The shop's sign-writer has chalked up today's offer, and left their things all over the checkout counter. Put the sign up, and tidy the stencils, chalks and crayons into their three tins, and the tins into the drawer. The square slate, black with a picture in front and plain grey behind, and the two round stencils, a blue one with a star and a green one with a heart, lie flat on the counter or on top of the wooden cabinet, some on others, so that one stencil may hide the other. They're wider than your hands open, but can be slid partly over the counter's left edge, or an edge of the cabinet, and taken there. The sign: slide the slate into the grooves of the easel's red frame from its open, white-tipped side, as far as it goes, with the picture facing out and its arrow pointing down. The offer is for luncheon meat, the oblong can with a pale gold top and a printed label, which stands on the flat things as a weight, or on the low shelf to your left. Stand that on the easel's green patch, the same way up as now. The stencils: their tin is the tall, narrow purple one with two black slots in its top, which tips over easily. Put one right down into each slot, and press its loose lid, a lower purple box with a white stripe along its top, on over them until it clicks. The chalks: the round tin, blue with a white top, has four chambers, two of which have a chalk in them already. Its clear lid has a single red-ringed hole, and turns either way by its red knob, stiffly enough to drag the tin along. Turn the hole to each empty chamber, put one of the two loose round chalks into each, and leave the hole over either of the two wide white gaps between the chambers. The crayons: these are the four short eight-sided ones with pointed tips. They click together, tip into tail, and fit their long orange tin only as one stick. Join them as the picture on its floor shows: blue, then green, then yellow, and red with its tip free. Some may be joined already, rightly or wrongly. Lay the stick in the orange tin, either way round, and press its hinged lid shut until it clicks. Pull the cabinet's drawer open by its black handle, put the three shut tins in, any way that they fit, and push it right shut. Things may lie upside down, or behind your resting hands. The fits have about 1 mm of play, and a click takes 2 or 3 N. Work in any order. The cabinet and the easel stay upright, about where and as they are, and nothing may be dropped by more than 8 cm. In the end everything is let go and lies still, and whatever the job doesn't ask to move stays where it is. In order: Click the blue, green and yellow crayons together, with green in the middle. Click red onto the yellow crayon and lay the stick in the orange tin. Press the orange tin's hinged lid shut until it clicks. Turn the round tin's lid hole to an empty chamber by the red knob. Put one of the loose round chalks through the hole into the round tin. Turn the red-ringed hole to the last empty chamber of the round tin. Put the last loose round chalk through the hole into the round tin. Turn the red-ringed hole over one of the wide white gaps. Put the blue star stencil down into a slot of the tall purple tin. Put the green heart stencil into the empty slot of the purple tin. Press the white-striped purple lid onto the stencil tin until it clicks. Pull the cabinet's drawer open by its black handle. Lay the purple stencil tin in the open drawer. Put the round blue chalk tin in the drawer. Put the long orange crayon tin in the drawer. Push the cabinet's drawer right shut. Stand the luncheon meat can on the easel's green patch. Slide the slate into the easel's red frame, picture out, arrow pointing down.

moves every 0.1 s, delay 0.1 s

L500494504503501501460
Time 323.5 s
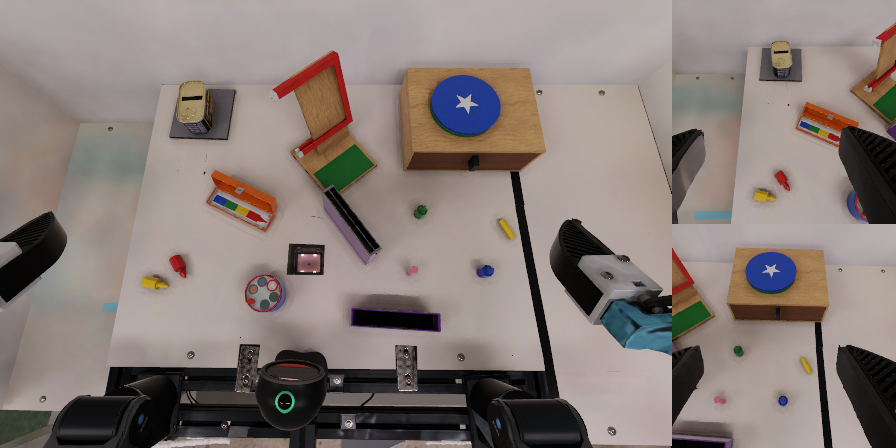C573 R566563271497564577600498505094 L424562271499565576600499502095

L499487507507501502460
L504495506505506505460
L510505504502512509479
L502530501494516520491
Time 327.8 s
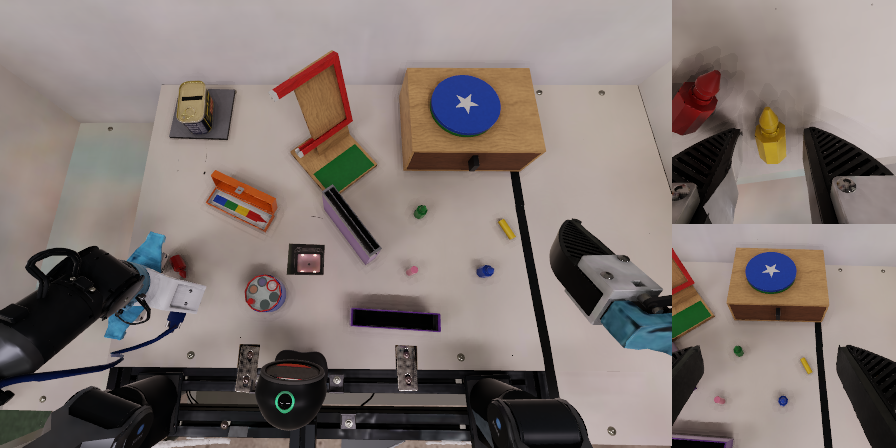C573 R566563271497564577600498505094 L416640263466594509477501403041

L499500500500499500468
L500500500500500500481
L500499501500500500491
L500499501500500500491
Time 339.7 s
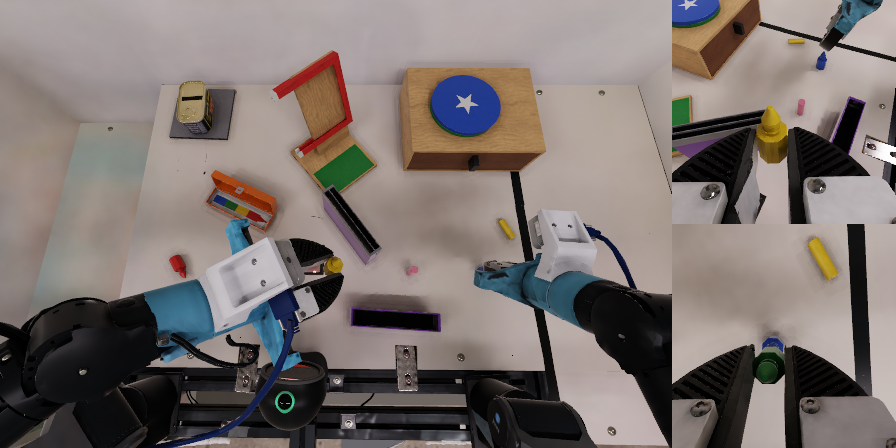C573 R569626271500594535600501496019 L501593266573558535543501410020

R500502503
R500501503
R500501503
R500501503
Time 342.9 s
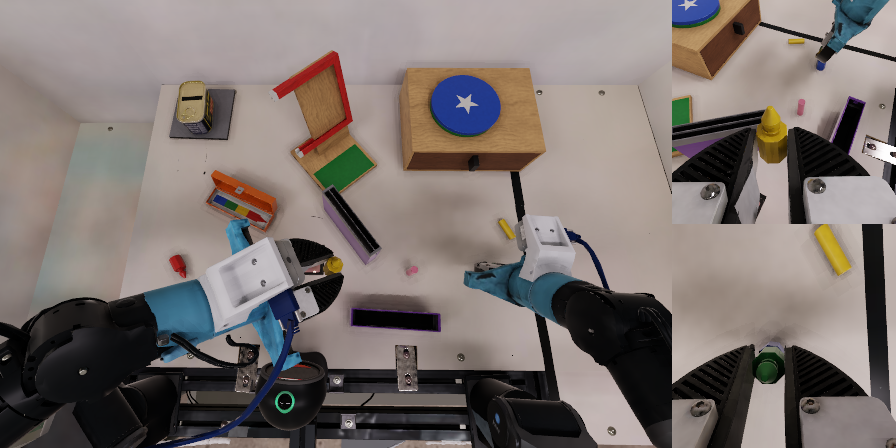C573 R569633271500594534600501495019 L501593266573558535543501410020

R501504494
R501504495
R501504495
R501503495
R501499500500499499490
R502494505502499499490
R501486505
R501479504
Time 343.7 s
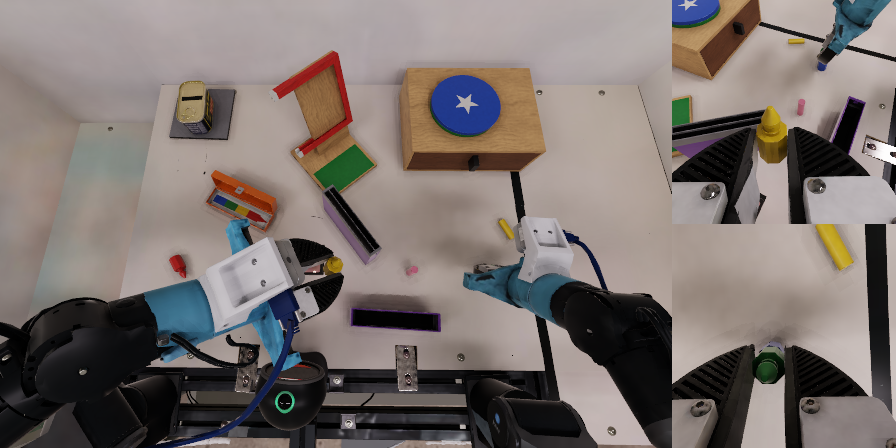C573 R569634271500594534600501496019 L501593266573558535543501410020

R501480505
R501483508504500499490
R501487510505500499490
R502488510505500499490
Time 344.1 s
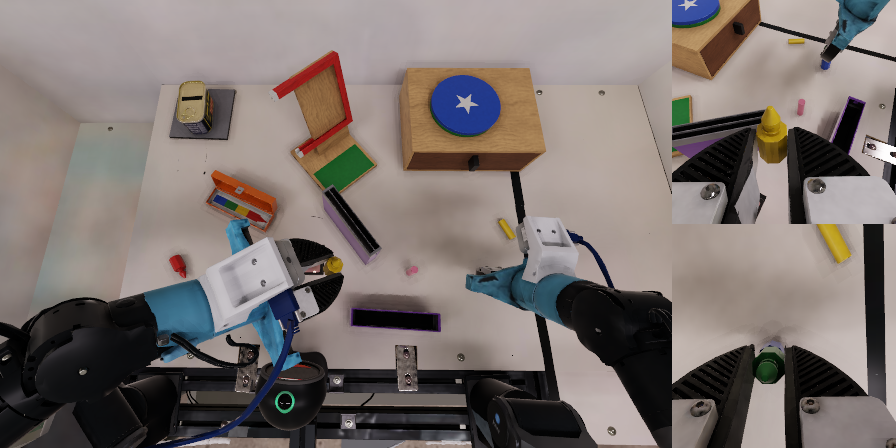C573 R569632269500595531600501496019 L501593266573558535543501410020

R502488510505500499490
R502488510505500499490
R502490509505500499490
R502494505
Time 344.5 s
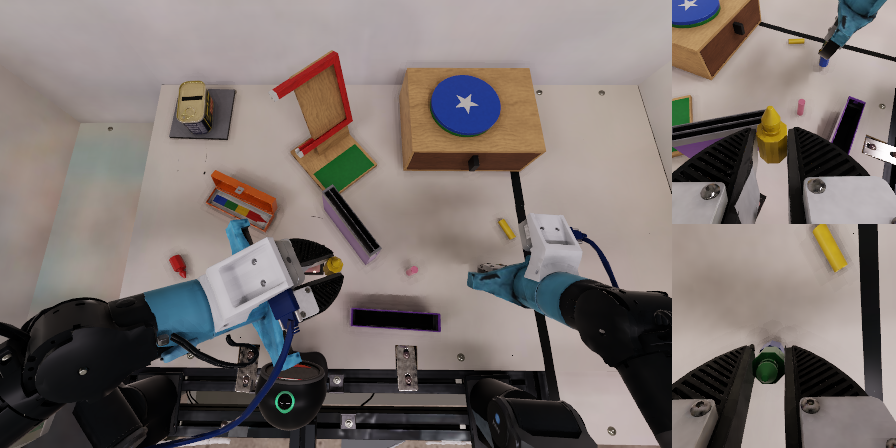C573 R569629271501594534600501496019 L501593266573558535543501410020

R501497503
R500498502
R500499502
hold
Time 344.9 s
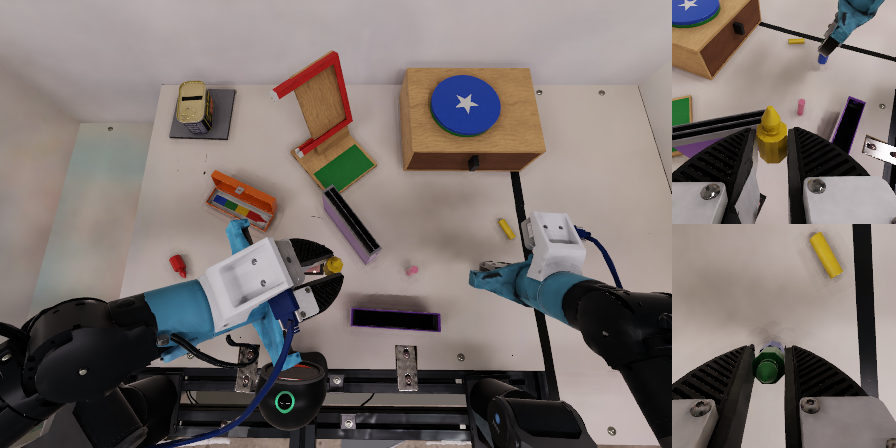C573 R569629271501594535600501496019 L501593266573558535543501410020

hold
R500501510
R500502519
R500504525
R500506526
